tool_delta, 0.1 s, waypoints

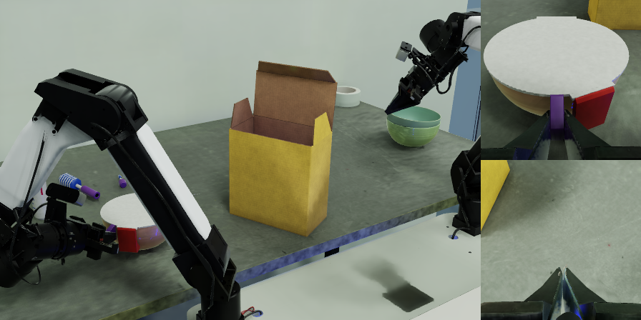R 336 392 1239, -61 77 20, 30 -1 95, 0. L -239 532 920, 47 38 79, 86 -1 -51, 10. Camera 592, 0 38 92, 100 0 0

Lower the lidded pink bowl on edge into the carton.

R500500500500500501500 L530499485501501500490
